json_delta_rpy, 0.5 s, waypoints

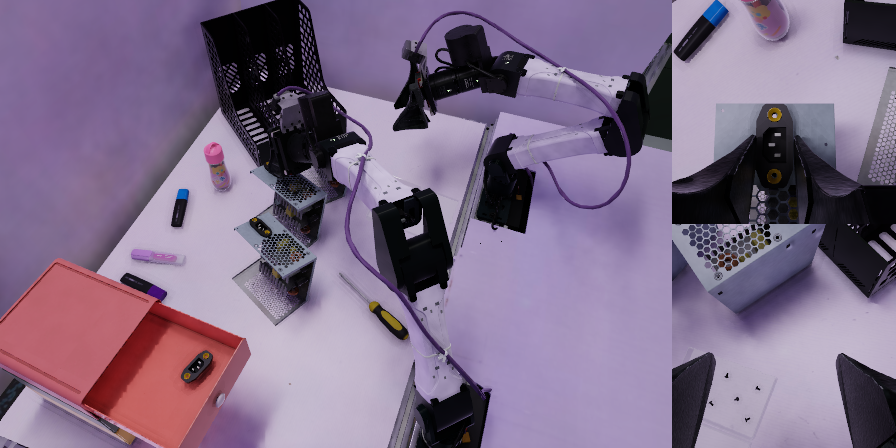R 266 -278 188, 87 28 -40, 24 -96 -13, 82. L 469 -63 162, 83 -24 -51, -40 -88 -24, 24. Camera 84 595 942, 21 -57 -80, -94 -35 0

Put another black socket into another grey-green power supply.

{"right": {"position": {"x": 0.1, "y": 0.1, "z": 0.3}, "rotation": {"roll": 0.0, "pitch": -0.1, "yaw": 0.0}}, "left": {"position": {"x": -11.1, "y": 12.2, "z": 16.8}, "rotation": {"roll": 0.4, "pitch": 0.3, "yaw": -0.4}, "grip": 0.46}}
